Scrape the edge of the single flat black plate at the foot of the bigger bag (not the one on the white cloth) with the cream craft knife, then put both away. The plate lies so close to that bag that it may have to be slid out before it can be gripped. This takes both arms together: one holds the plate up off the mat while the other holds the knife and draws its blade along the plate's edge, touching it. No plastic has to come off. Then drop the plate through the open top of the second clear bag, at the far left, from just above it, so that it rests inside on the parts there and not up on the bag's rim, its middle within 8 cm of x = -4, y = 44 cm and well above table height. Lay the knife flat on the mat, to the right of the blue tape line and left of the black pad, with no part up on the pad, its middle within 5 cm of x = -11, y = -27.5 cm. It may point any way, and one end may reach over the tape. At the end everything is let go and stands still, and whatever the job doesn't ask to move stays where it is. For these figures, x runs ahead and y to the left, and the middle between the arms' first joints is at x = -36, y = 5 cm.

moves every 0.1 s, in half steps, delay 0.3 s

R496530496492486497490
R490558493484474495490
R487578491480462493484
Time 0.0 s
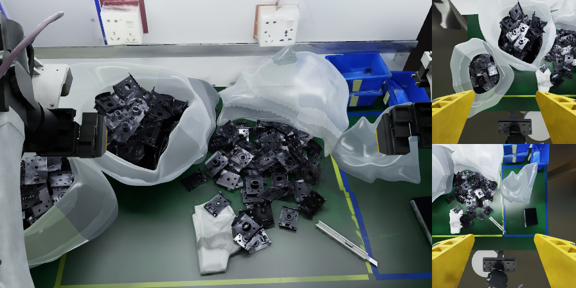C549 R576621356499590544600499505094 L440616354497587549600501504094

R484578493482456493489
R482580493482452493485
R478580492482450495489
R478582494480450495484
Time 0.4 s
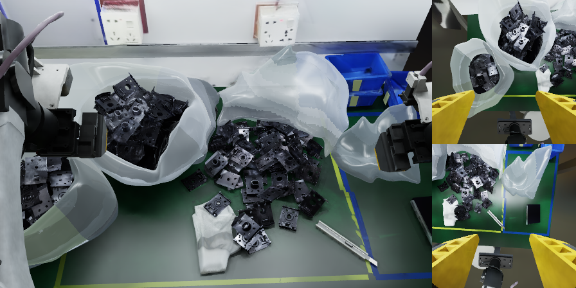C549 R576633354496595532598498518074 L440616354497587549600501504094

R478582494480450495489
R482584495482452493489
R484584495485454491494
R490566495489464491500
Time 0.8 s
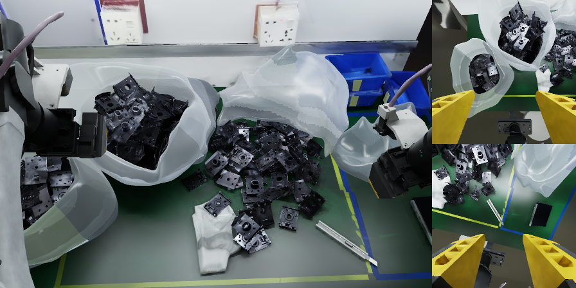C549 R573647352493598519592498540054 L440616354497587549600501504094

R492566493489466489495
R496566496489468489495
R496568494487468489500
R498548496491476491500
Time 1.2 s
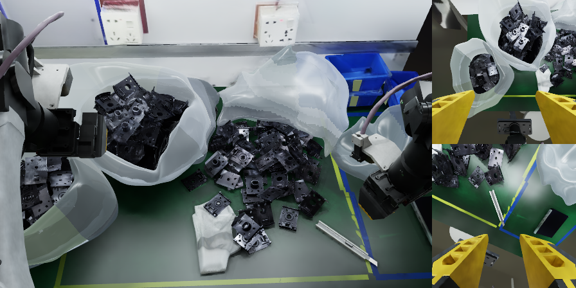C549 R571659351494599510582499557046 L440616354497587549600501504094

R498538498495480492500
R498534500496482494500
R498536498494482494500
R498532498494484494500
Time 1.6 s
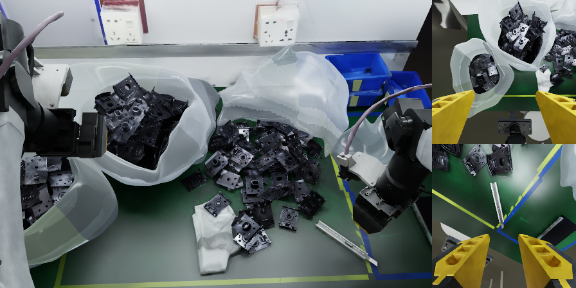C549 R570668350497600504575500566044 L440616354497587549600501504094

R498526500496486496500
R500524500496488496500
R500522500496490496500
R498522500496490496500
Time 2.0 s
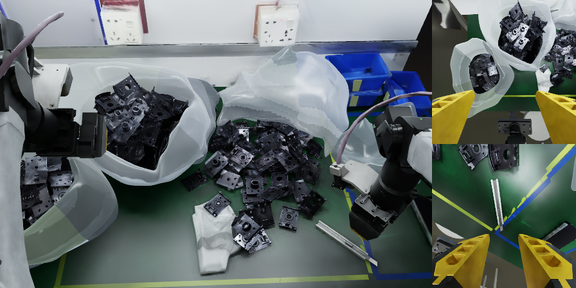C549 R570673349499600501570500571044 L440616354497587549600501504094

R498522500496488496500
R498516500498490496500
R498510500498492498500
R498506500
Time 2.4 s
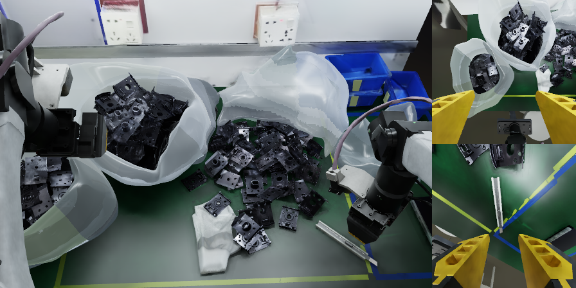C549 R570677349500600499567500574044 L440616354497587549600501504094

R500504502
R500504502
R500504502
hold
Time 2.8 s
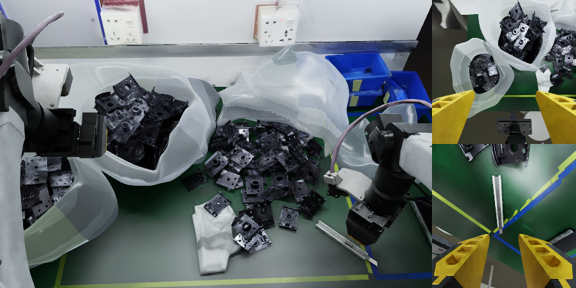C549 R570677349501600498566501575044 L440616354497587549600501504094

hold
hold
hold
R488526501500500500494
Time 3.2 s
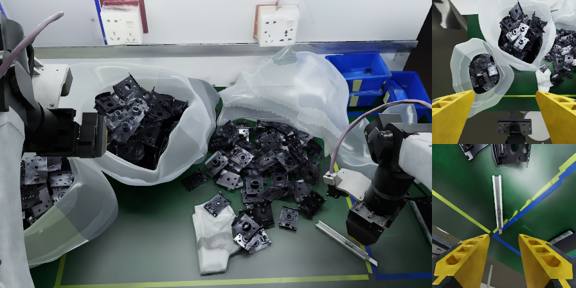C549 R570678349501600498565500576044 L440616354497587549600501504094

R476550502500498500494
R470564498496498500494
R474562496
R484546497
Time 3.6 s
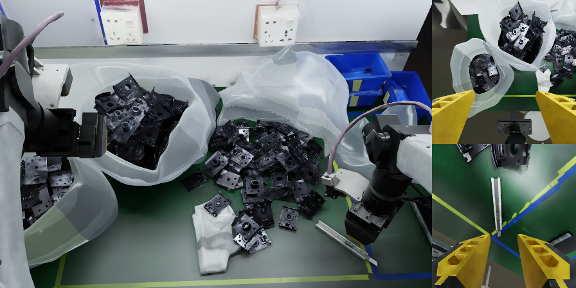C549 R568682350502600500563499578039 L440616354497587549600501504094

R492534495498506500500
R498526496500506500500
R500526498500506500500
R500518496498506500500
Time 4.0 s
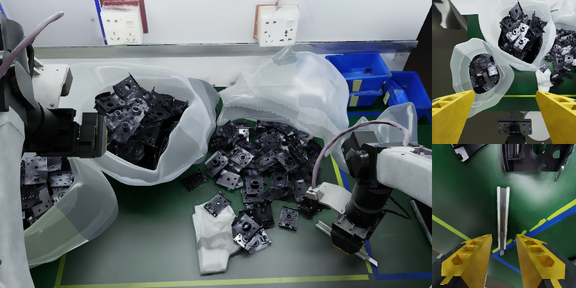C549 R564691350502600499561500579036 L440616354497587549600501504094

R500508496498506500500
R500502498500506500464
R500502498500506500464
R500502496498506502486
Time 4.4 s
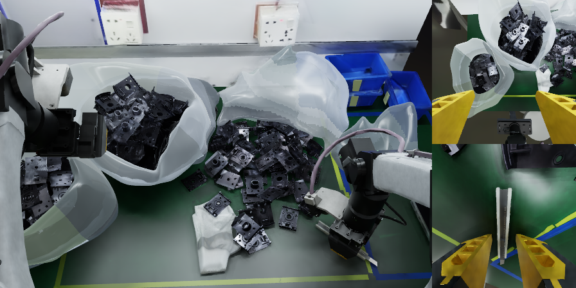C549 R564694350502600499561500579036 L440616354497587549600501504094

R500502496498506502487
R500502496498506500487
R500502496
hold
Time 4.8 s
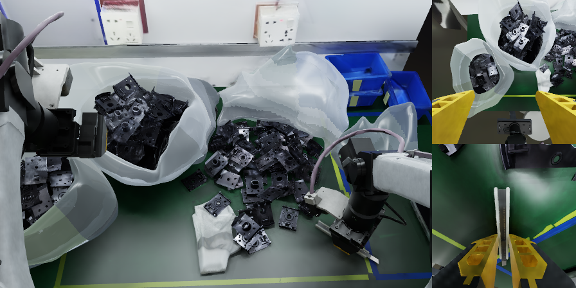C549 R565694350502600499562499579014 L440616354497587549600501504094

hold
hold
R500472498
R500442498
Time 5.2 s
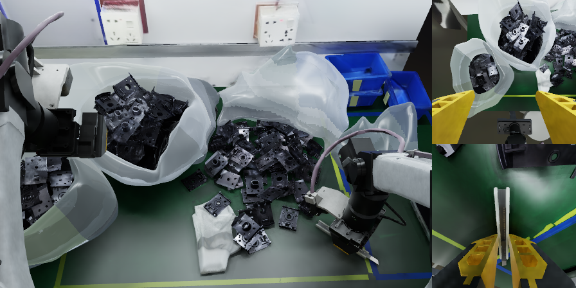C549 R565694350502600499563499577014 L440616354497587549600501504094

R501418508504504500490
R500400532516508501490
R501404542522518502490 L526514500499504508473
R501418536520526501490 L550530499501510514473
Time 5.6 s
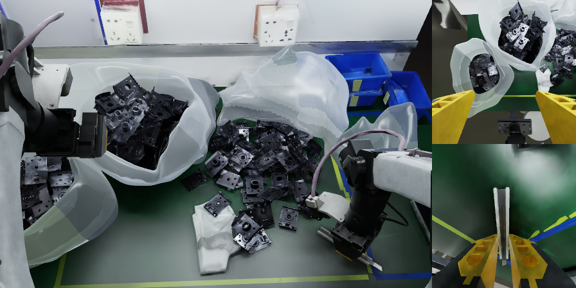C549 R565691345503599490564506577014 L440616354497587549600501504094

R502430528518532501490 L566540499501510518488
R502432526516536501490 L565536494503506520473
R504430526516538501490 L561534494504502522473
R504430528518538501490 L556536496504500524488
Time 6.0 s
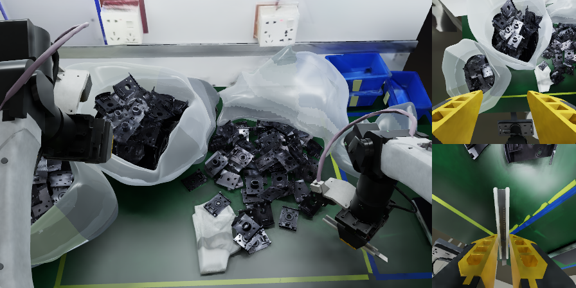C549 R565681346503600492571504570014 L449621354497588548600506494068

R506430526518540501490 L552536498504500524473
R506430524518540501490 L552536500506500524473
R506430524518540501490 L552536502506500524488
R504430522518540501490 L549542509506500524486
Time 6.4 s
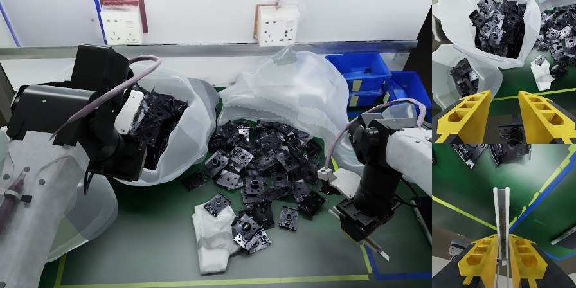C549 R565675346503600491582503557015 L462629354492587548597517485026

R507430521518540501490 L547548519506500524486
R507432521518540501490 L543552523504500524500
R507442521518540501490 L538554529504502524500
R505452520518540501490 L536556535506504524500
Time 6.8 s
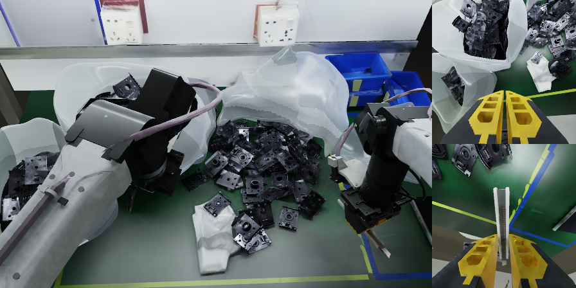C549 R566669346503600491592501540014 L474636354485585550593529478000

R503456516516540501490 L536558537504504524500
R503456516516540501490 L536560537504506526500
R505456516516540501490 L535560539504508526500
R505456516516540501490 L536560537504508526500
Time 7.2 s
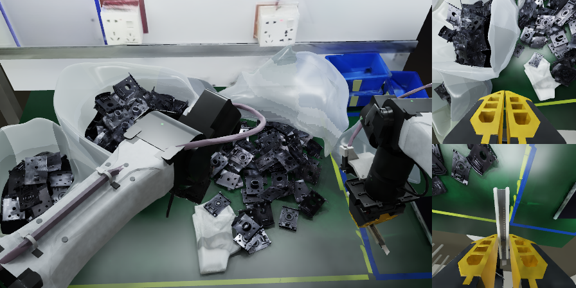C549 R567666346502600491597500522015 L483646359479583552588539473000

R505456516516540499490 L527562538502510526500
R505456516518542499490 L523566540502512528500
R505456516518540499490 L515560537502512526500
R507454515518542499490 L504564534502512526500
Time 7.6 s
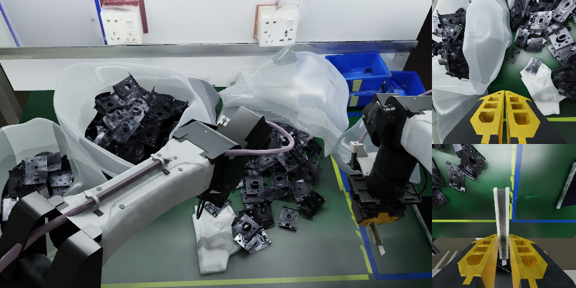C549 R567664345502599490600498504015 L491657366473580554582548469000

R507454517516540501490 L492562534500510522500
R507456517516538501490 L486558529498508522500
R505460516516526501490 L487538517499506518500
R505462514516522501490 L481532517499504514500
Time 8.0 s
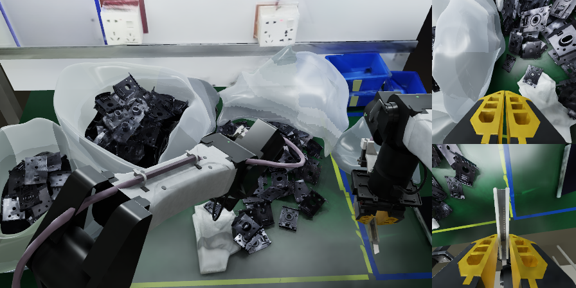C549 R568663345502600490599497484015 L495668372470576557575556465000

R505462514516520501490 L479528519501502512500
R505462516516520501490 L477532518501502512500
R503462516516518501490 L477532514499502514500
R503462516516516501490 L479526511499502512500
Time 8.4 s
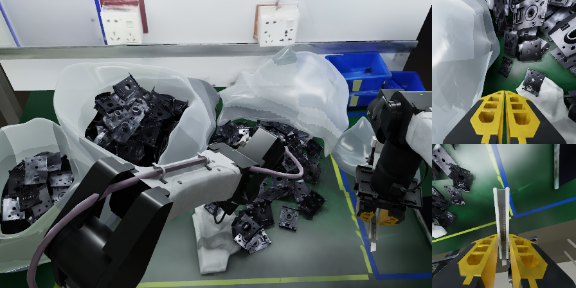C549 R568662345501600490596496473015 L494673375469575559571559462000

R503462514516514501490 L481522511499502510500
R503462514516512501490 L483522511499500510500
R505462516518512501490 L483522511499500510500
R505462516518512501490 L483524511499500510500
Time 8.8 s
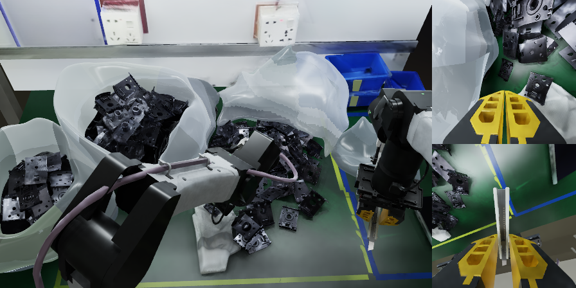C549 R568662345501600490594495466015 L493677377468574559568562461000

R503462516518508501490 L483516507499500508500
R503464516516506501490 L484512503499498508500
R503464516516504501490 L486508503500498506500
R503464516516502501490 L486508503502498506500
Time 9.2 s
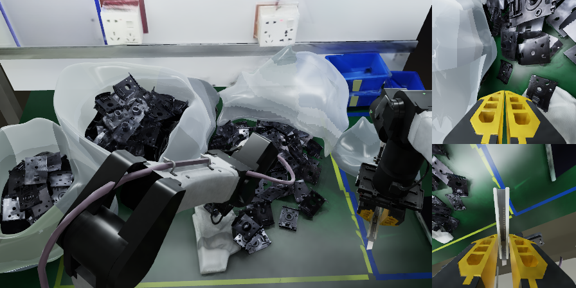C549 R569661345501600490592495461014 L493680378467573559566563459000

R501472512514502501490 L488506503
R500484506508500501490 L486508501502496504500
R500494502 L488506501
L492504501
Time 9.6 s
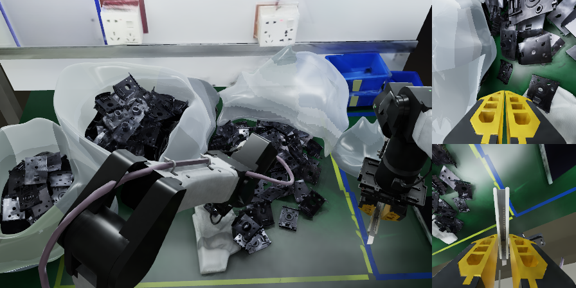C549 R569658346501600497592498460014 L492680378466573559566563459000

hold
hold
hold
hold
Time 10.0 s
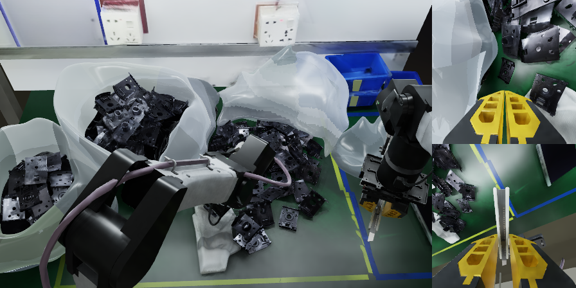C549 R569657347501600498591498460014 L491681379464572559565565460000

L493510510
L487518521
L478528527498498502500
L478530527
L482530527
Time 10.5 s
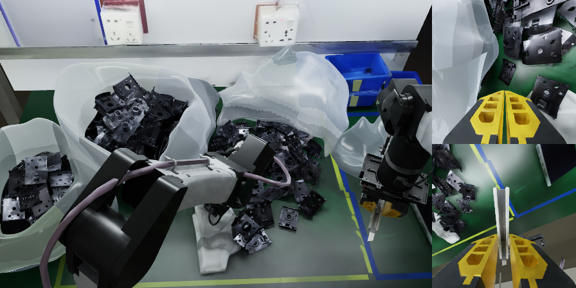C549 R569657347501600498591498460014 L490681381464571560566565463000

L486526525
L493518518496504500500
L497516514494506500500
L499512514496506498500
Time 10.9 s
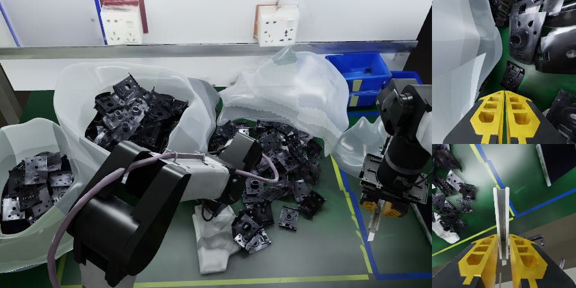C549 R569657347501600498591498460014 L485686386462571559566566464000

L503508514496506496500
L503506512496504496500
L505506512496504496500
L507508513498504496500
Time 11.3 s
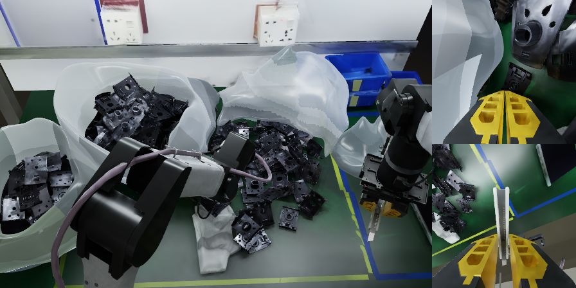C549 R569657347501600498591498460014 L483689387461571559566566464000

L507512513
L507516511
L506522506496504496500
L506522504496504496500
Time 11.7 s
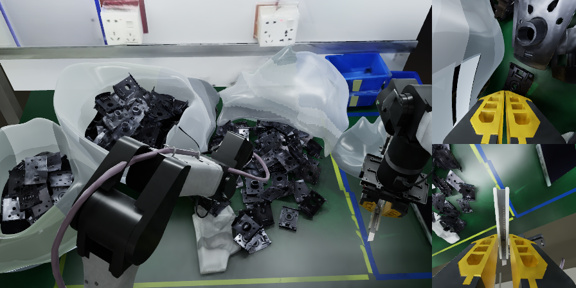C549 R569657347501600498591498460014 L483689388461571559565566463000

L506522500494504496500
L506522500494504496500
L506522500494502496500
L506522500494502496500
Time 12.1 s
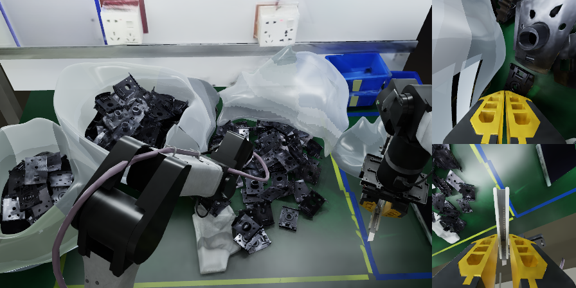C549 R569657347501600498591498460014 L483689389461570560565567464000

L506520500494502496500
L506522500494502496500
L506522500494502496500
L506520500494502496500
L506520500494502496500
L506522500494502496500
L506522500494502496500
L506522500494502496500
L508508505494502496500
L512494507494502496500
L513496509494502496500
L517498513496502494500
L517502515499502492500
L515506513501502492500
L515512511501502492500
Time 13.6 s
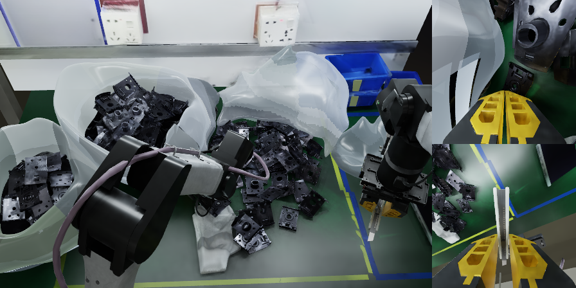C549 R569657347501600498591498460014 L483689388460571558564567462000

L515516511499502492500
L515516511499502492500
L515516511499502492500
L515516511499502492500
L515516511499502492500
L515516511499502492500
L515516511499502492500
L515516511499502492500
L515516511499502492500
L515516509499502492500
L515516511499502492500
L515516509499502492500
L515516509499502492500
L515516509499502492500
L514498505499502492500
L512480499499502492500
L518480501499502492500
L522480506499502490500
L523488512501504490500
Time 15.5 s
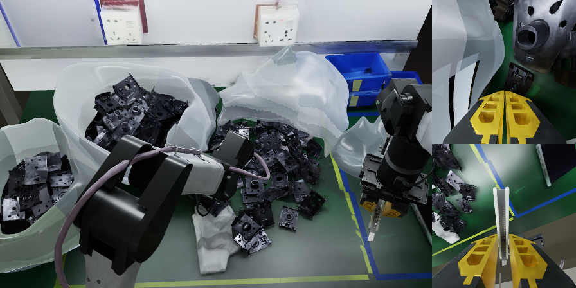C549 R569657347501600498591498460014 L483689389460570558564567462000

L523492516503504488500
L523492516503504490500
L521498513503504490500
L517504513503504490500
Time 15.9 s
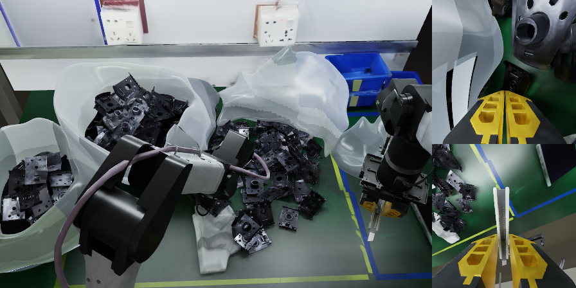C549 R569657347501600498591498460014 L482689388459571557563567462000

L517504513501504492500
L514512507498502494500
L514516507498502494500
L514516507498502494500
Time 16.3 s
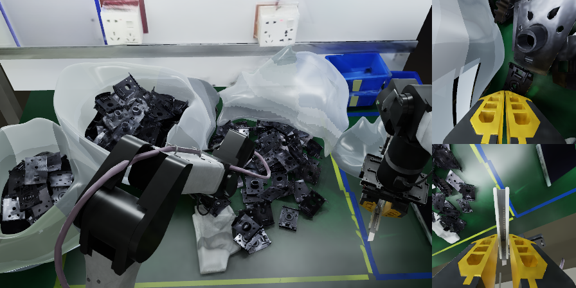C549 R569657347501600498591498460014 L483689389461571558564567462000

L514516507498502494500
L514516507498504494500
L512516507498502494500
L514516507496504494500
L512516507498502494500
L512516507498502494500
L512516507496504494500
L514516507497504492500
L514516507497502492500
L514516507497502492500
L514516507497504492500
L514516507497502492500
L510500503497502492500
L506482498499502492500
L508476497499504492500
L510470497499502492500
L516470501499502492500
L521468512503502490500
L525472518505502490500
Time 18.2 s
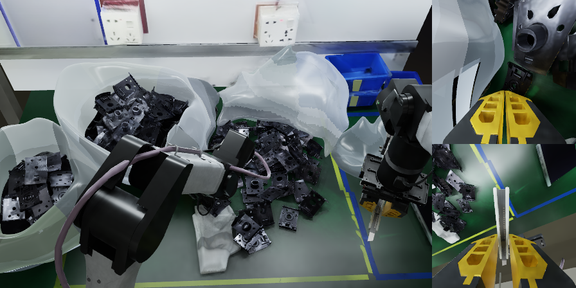C549 R569657347501600498591498460014 L483689388460571557564567461000

L527476522507502488500
L525486522507502490500
L523494520505502490500
L521496519505502490500
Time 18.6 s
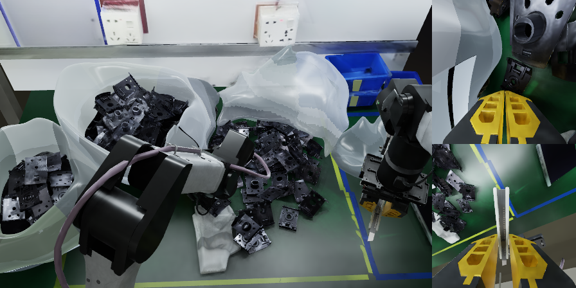C549 R569657347501600498591498460014 L483689388460572556563566460000

L519500517505502490500
L519504517505502492500
L515510513501502492500
L513516509500502494500
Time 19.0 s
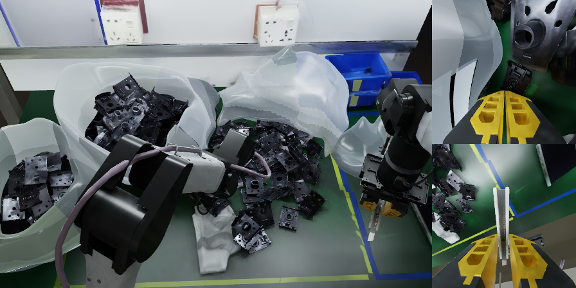C549 R569657347501600498591498460014 L483689389460572558564566462000

L515516509500502494500
L513516509498502494500
L513516509499502492500
L513516509499502492500
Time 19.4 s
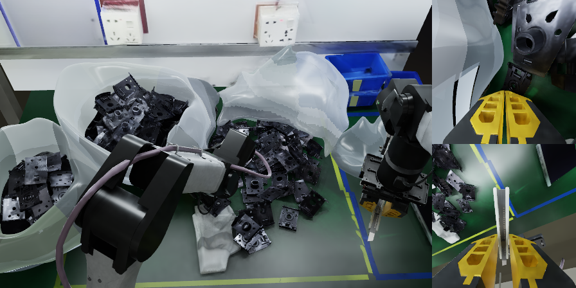C549 R569657347501600498591498460014 L484689389460571558564567462000

L514516507499502492500
L513516509499504492500
L513516509499502492500
L514516507499502492500
L514516507499502492500
L514516507499502492500
L514516507499502492500
L514516507499502492500
L514516507499502492500
L506514500497496490500
L499514492495490490500
L491512483495484488500
L486510477493478487500
L478510466491470487500
L477510462491464485500
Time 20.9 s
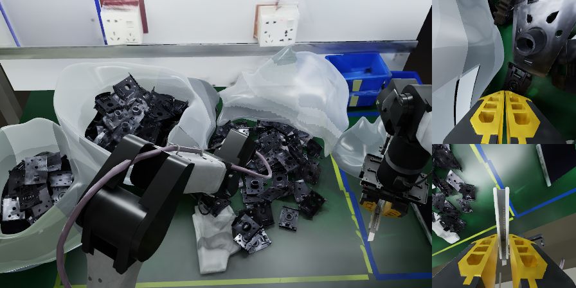C549 R569657347501600498591498460014 L483689389460571558566567464000

L482504465495462482500
L484502465497462480500
L488498467499466480500
L490494469505470482500
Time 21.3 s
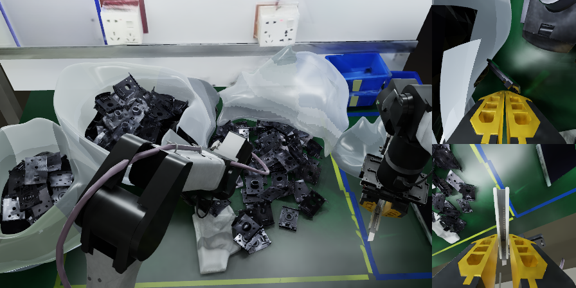C549 R569657347501600498591498460014 L478691382451575546571564471000

L490492465495488490500
L489490461482504495500
L496490474484508495500
L507488492490508493500
